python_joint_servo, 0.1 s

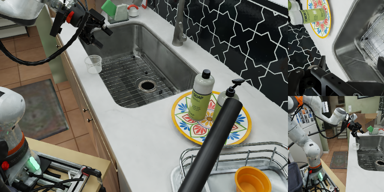R joints 2 -25 -2 -143 -58 105 33, 205 398 451, 81 -3 -59, -58 18 -80, 88. Camera 592 -307 884, -24 71 -67, 95 32 0
arm.servo_j([0.028, -0.441, -0.043, -2.490, -1.018, 1.836, 0.584])
arm.gripper.move(0.088)

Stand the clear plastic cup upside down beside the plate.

arm.servo_j([0.070, -0.414, 0.013, -2.518, -1.061, 1.808, 0.487])
